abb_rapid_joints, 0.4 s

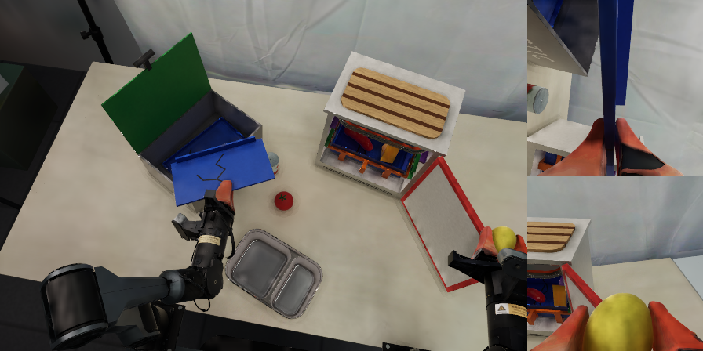R joints -7 32 -43 9 34 -9, 217 -327 358, 94 -16 -29, -16 -99 2, 41. L joints -59 82 -19 -66 -64 -71, 297 172 195, 99 1 -16, 16 17 97, 5. Camera -19 33 970, 42 7 -90, 17 -99 0
T_ROB_R: MoveAbsJ [-7.2,31.7,-43.2,9.0,34.4,-9.4], vmax, fine, tool0;
T_ROB_R: g_MoveTo 41.3;
T_ROB_L: MoveAbsJ [-58.8,81.5,-18.9,-65.8,-63.7,-70.9], vmax, fine, tool0;
T_ROB_L: g_MoveTo 4.8;

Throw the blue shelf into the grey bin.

T_ROB_R: g_MoveTo 36.3;
T_ROB_L: MoveAbsJ [-47.9,86.1,-27.4,-71.9,-58.7,-64.6], vmax, fine, tool0;
T_ROB_L: g_MoveTo 0.0;
